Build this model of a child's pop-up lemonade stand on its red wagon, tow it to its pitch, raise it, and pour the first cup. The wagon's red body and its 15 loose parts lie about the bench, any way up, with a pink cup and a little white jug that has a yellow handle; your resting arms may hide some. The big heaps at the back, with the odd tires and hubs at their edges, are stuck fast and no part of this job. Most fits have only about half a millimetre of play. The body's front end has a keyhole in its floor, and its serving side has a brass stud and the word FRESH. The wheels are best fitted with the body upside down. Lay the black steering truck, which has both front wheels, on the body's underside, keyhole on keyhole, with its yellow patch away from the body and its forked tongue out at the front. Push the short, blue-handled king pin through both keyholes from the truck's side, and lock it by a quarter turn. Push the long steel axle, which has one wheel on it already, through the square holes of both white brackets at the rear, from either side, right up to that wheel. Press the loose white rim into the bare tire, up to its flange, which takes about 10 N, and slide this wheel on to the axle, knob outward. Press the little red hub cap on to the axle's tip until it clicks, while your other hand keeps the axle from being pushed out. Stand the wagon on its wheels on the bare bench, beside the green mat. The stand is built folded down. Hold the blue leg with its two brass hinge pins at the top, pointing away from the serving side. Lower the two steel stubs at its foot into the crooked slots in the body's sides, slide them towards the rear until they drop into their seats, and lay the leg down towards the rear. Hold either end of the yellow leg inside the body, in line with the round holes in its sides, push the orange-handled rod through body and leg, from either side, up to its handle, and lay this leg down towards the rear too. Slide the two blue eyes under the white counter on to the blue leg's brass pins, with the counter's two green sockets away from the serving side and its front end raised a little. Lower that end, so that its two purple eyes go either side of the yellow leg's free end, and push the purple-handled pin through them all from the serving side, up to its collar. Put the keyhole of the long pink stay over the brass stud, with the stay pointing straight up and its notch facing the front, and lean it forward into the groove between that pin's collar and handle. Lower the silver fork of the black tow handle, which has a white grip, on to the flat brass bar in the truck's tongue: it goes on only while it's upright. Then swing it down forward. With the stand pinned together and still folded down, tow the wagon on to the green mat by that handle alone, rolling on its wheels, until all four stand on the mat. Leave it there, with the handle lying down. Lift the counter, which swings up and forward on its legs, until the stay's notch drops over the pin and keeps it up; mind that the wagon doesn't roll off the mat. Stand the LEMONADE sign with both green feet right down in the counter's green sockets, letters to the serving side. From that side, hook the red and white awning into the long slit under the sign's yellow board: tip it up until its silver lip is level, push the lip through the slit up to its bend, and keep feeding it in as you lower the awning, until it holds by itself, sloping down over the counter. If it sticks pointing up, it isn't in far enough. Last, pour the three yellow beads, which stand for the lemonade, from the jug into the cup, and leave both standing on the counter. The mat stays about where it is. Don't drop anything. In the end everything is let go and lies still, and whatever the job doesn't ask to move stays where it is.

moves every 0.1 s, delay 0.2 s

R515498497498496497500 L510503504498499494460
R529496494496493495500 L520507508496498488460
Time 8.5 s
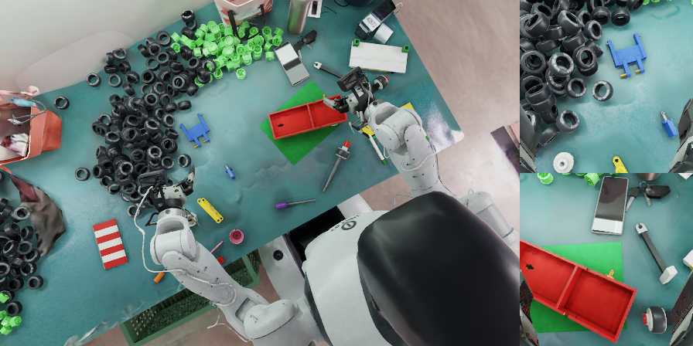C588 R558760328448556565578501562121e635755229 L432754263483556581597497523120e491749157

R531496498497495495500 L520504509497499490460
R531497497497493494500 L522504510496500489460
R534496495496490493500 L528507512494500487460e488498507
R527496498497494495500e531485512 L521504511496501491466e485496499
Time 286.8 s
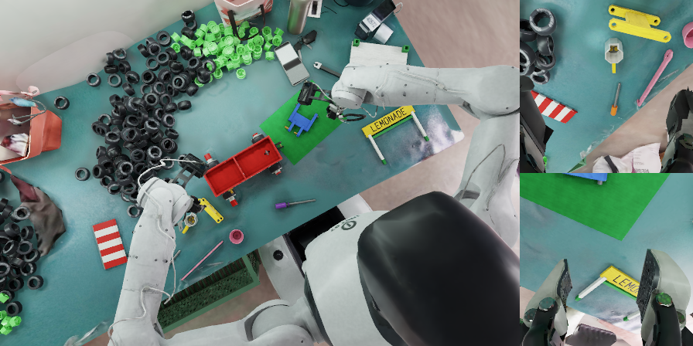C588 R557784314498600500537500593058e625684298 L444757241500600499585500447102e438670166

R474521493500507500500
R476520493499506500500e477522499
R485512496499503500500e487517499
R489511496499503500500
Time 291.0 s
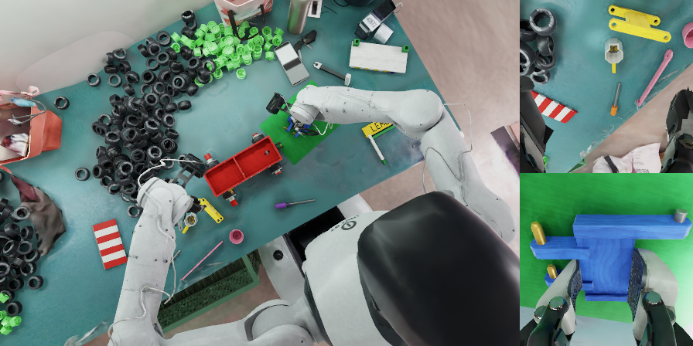C588 R536817310498600500553501585040e600709293 L444757241500600499585500447102e438670166

R501485500 L500500500500493500500
R501470499 L500500500500487500500
R497469503501500501490 L500500499500490501500
R492468501500502504490 L500500499500491500500
R490465497498503505490 L501500499500489500500
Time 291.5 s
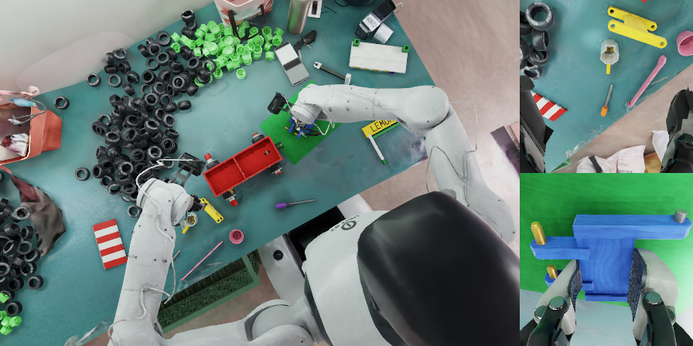C588 R537810309498600500553501585040e603705295 L444757241499600500591500459102e438670166

R488461497498503505490 L499500499500488500500
R491475500500502503490 L500500499499494500500
R491475499500502503490e509497502 L500499500499494500500e501494502
R490468496498503504490e512496502 L500500500500490500500e501494502
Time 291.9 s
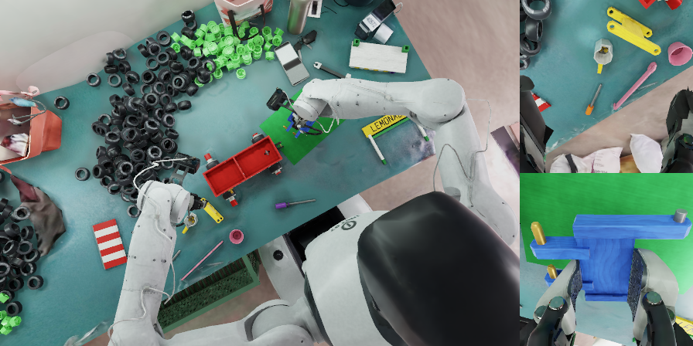C588 R534798307493600497557507582040e607700297 L444757241500600499596500471102e438669166

R487462495497503506490 L498500500500488501500
R492476500499502504490 L500500499500493500500
R492475501500502504490 L500500500500494500500
R491468497499503504490 L500500500500490500500
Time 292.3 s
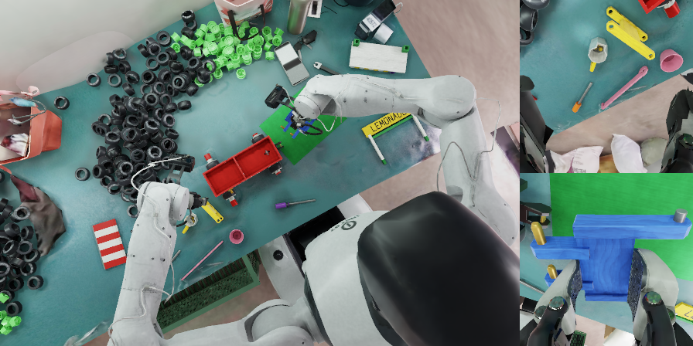C588 R531787305488599494559512580040e610697297 L444757241500600499599500484102e438668166

R487460497498503505490 L500500499500489500500
R491474499499502504490 L500500499500494500500
R487479495499503504490 L500500500500492500500
R480477488497504505490 L501500500500488500500
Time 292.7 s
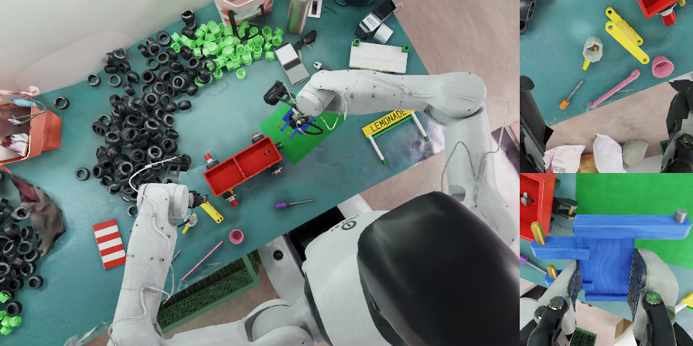C588 R528777302483598491562518577040e612695298 L444757241500600499600500497102e438668166

R478477489497503506490 L501500500500489500500e501495501
R475486487498504506490e494511498 L500500500500490500500e501494501
R471494482497505506490e490517497 L499500499500490500500
R468498475495504507490 L500500500500489500500
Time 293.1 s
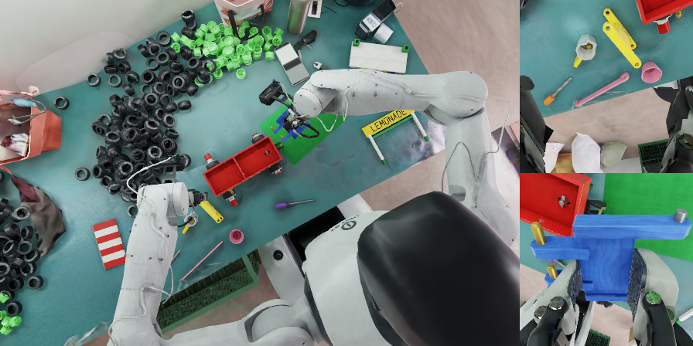C588 R520770298476596489566525571040e611695298 L444757241500600499599500513103e439667167

R481498487497502504490 L500500500500493500500
R482498488497502504490 L500500500500493500500
R474497484496504505490 L500500500500490500500
R469497478495504506490 L500500500500489500500
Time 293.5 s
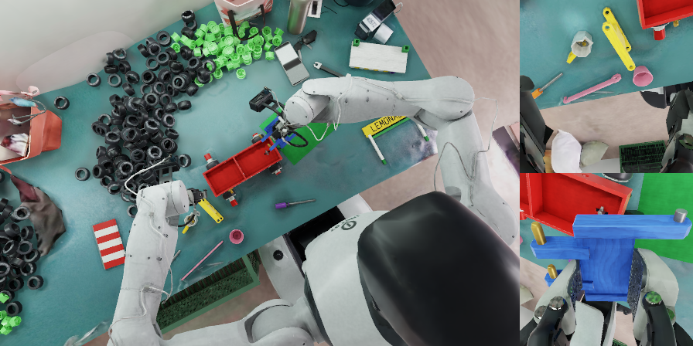C588 R511770290469594484567533566040e607701296 L444757241500600499597500526103e439667167

R481497487498503504490 L500500500500493500500
R482498488497503503490 L500501499500493500500
R474497483496504505490 L500501499500490500500
R469497478495504506490 L500500500500489500500
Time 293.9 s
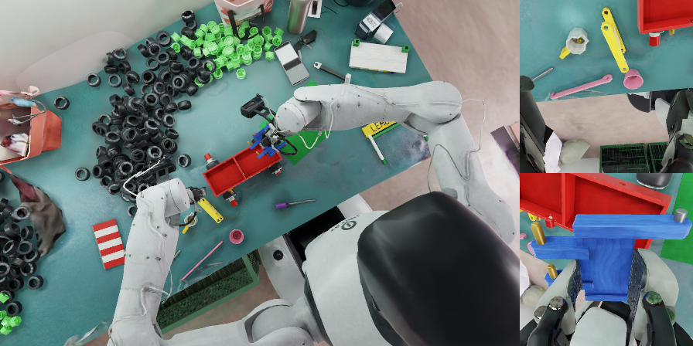C588 R502770283464591481569540561040e602705294 L444757241500600499592500538103e439667167

R481498487497502504490 L500500500500493500500
R481498488497503503490
R474497484495505505490
R469496477494504506490
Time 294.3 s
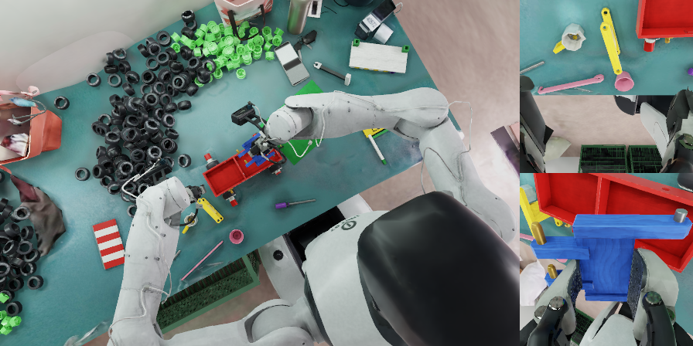C588 R493770276458588478569547555040e597710292 L444757241500600499588500547103e439667166

R482498488496502503490
R482499488496503503490
R474500485496504505490 Le501495501
R470501477494504505490 Le501494501
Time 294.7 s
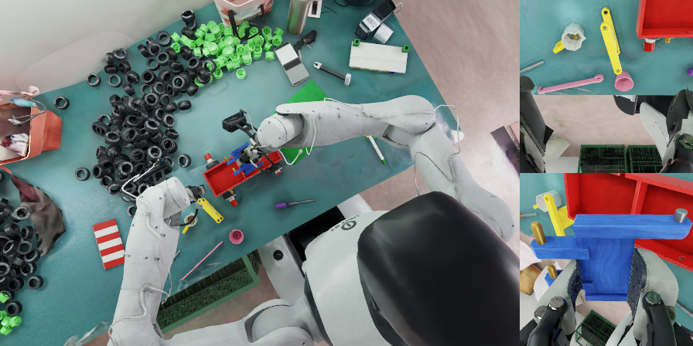C588 R483770270452584475569554548040e591715287 L444757240500600499588500548103e439667166

R473506480494504504490
R478511484496503504490
R482511488497502503490
R485509491497502502490
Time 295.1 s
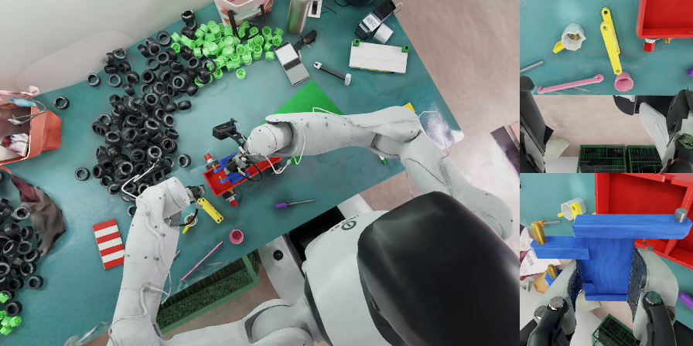C588 R473773261446579472567561541040e585720282 L444757241500600499588500548103e439666167

R488505495498502502490
R493506497
R496507499
R497507501
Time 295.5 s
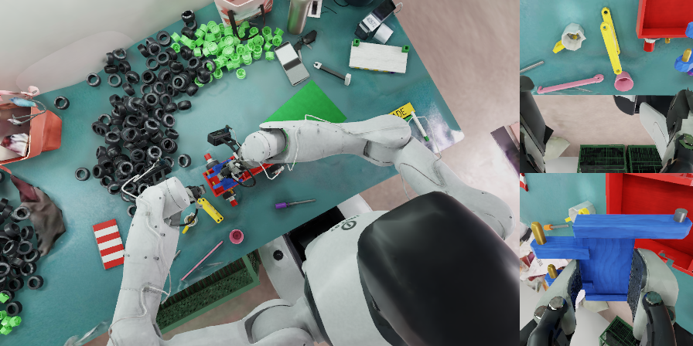C588 R468777257444577470567564538040e582723278 L444757240500600499588500548103e439666167

R498506501e498498500
R498505501e499498501
R498504503500500501490
R497504503
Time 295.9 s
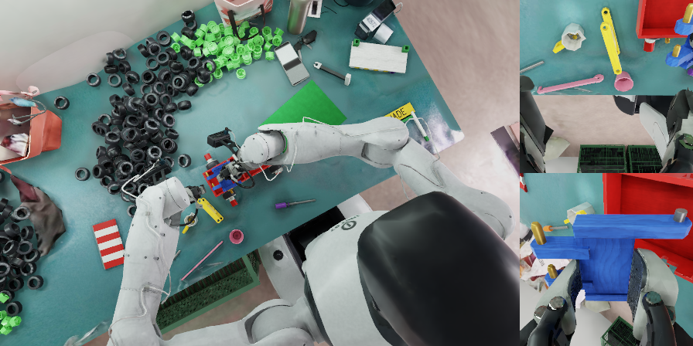C588 R468780256444577470567564538040e581723277 L444757240500600499588500548103e439666167

R498503501
hold
R499499501
R499499502
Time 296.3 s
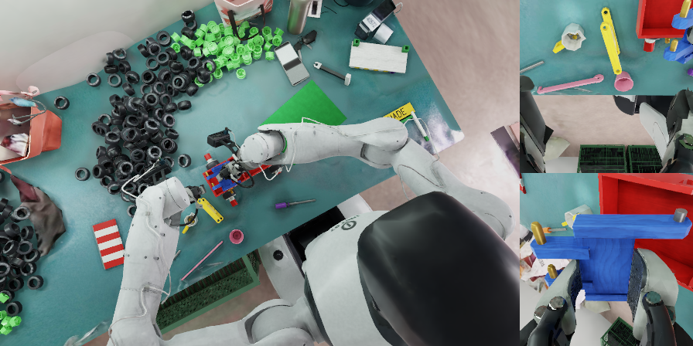C588 R467782256443576470567564537040e581723277 L444757240500600499588500548103e439666167

R499499502
R499498501
hold
hold
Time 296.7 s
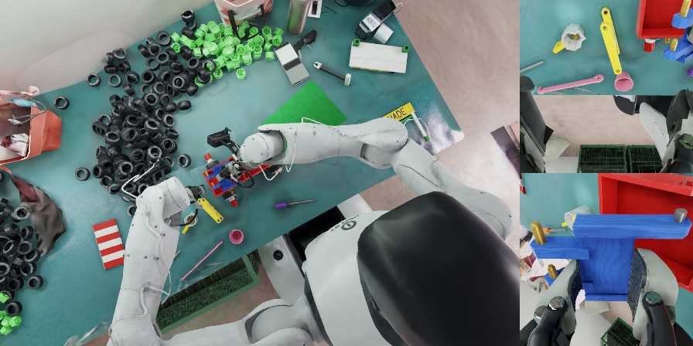C588 R467782257443576470567565538040e581723277 L444757240500600499588500548103e439666167

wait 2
R500503501499500500490
R500506502498500499490
R501508503498500498490
R500507502498499499490
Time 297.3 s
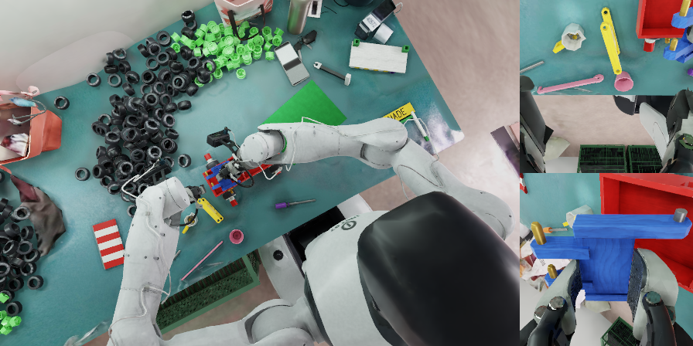C588 R467783257443576469567565537040e581723276 L444757240500600499588500548103e439666167

R500507502497499499490
R500506503
R500503503
hold
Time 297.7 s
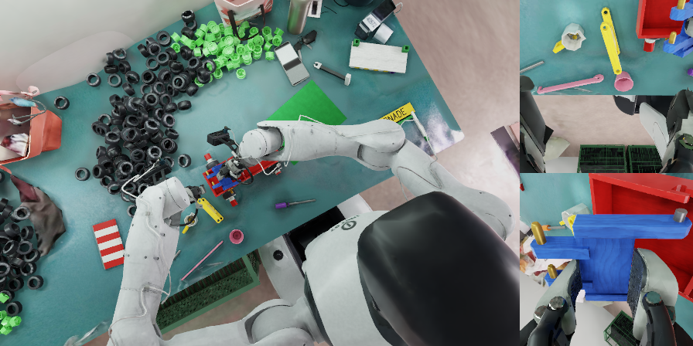C588 R467786258445576465567565535040e579723275 L444757240500600499588500548103e439666167

hold
hold
R500502501
R501505502
R500504503
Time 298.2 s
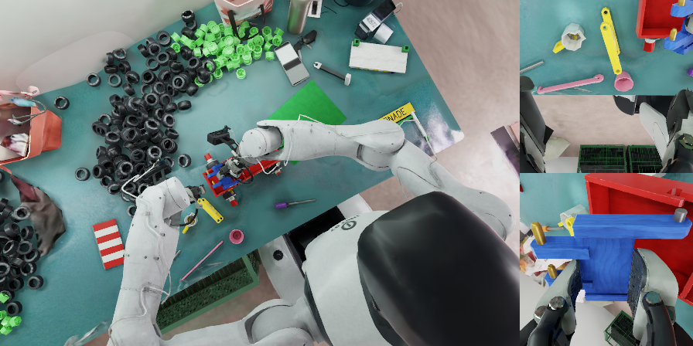C588 R467786258444576465567565535040e579723275 L444757240500600499588500548103e439666167

R499503503
R499502501
R500502500503500501490
R501503500504500502490
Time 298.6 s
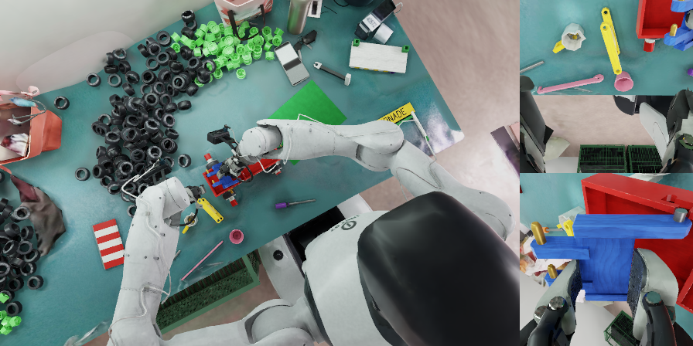C588 R467787259445576465567565535040e579724275 L444757240500600499588500548103e439666167

R502504499504500502490
R502506500
R502507500
R501507501
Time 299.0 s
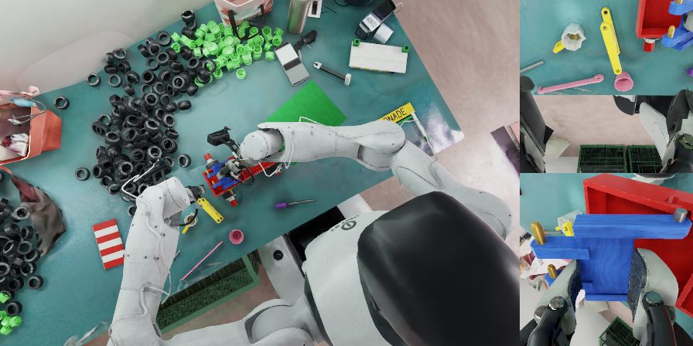C588 R467788258443576469565565538040e580724275 L444757240500600499588500548103e439666167

R501507501
R501507501
R501508501
R502507501
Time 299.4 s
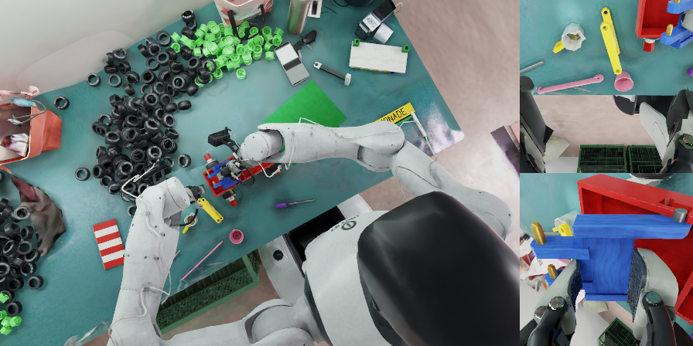C588 R467789258442575469565566538040e580725275 L444757240500600499588500548103e439666167

R502503501
R501502501
R501502501
R501502501
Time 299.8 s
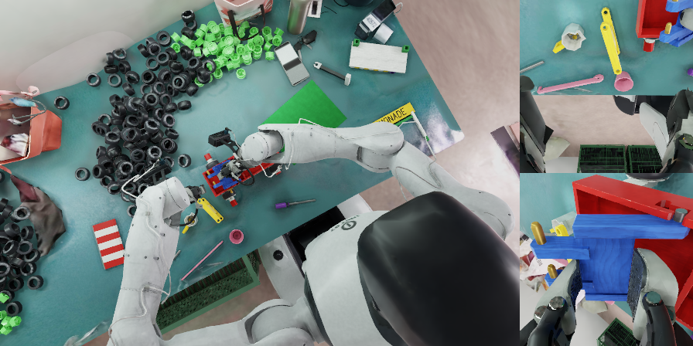C588 R467791258443576469565565538040e580725274 L444757240500600499588500548103e439666167

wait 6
R499500499
R498500499499501500490
R496500498
R496499497
R496499497
R496500497
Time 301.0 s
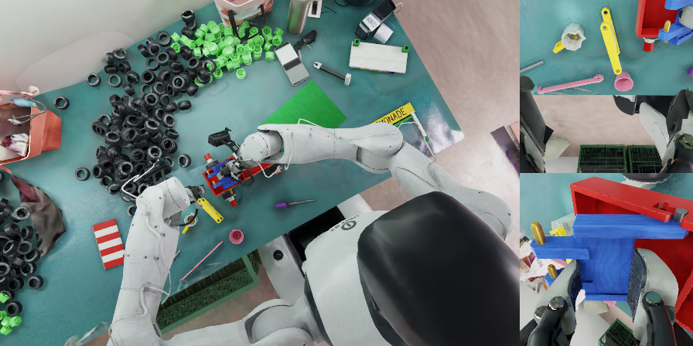C588 R466791258443576469566565538040e579725274 L444757240500600499588500548103e439666167

R495500497
R495499497
R500500500
R500500500
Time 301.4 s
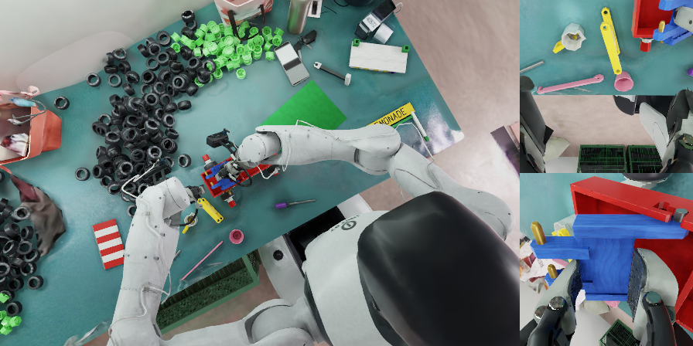C588 R465791257442576469566565537040e578725273 L444757240500600499588500548103e439666167

hold
hold
hold
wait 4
R500499500
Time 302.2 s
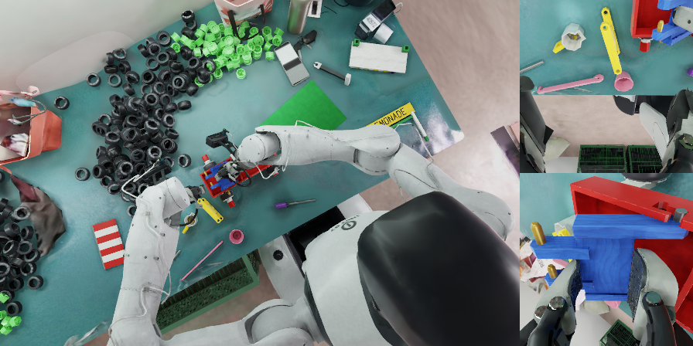C588 R465791257442576469566565537040e577725272 L444757240500600499588500548103e439667167

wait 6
L499515503503500494460
L498529506507500488460
L496526502504499490460
L497523501504498490460
L498525506508499487460
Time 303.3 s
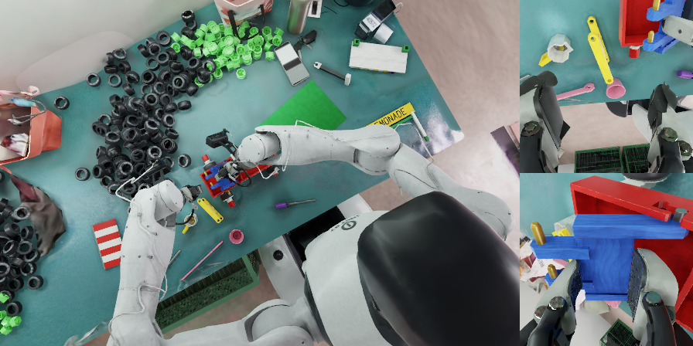C588 R465791257443576469566565537040e577725272 L444763242511599505588488547066e438669166

L495529503508499485462
L495530502507498484477
L495530503507498485491
L495531503507499485500
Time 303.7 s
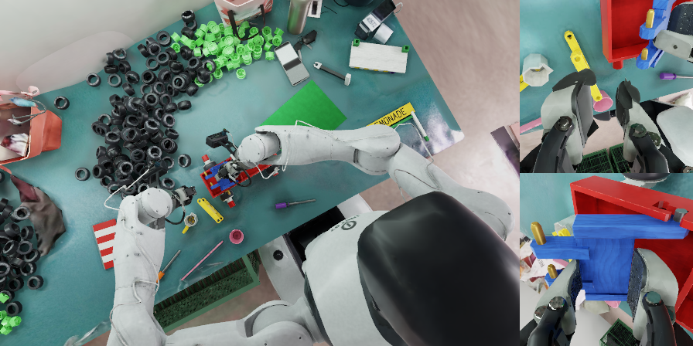C588 R465791257443576469566565537040e577725272 L444774245534592518581462544007e438676168

L495531503506499485500e500529517
L494532502506499486500e502534519
L497531503506498488500
L498530501503499491500
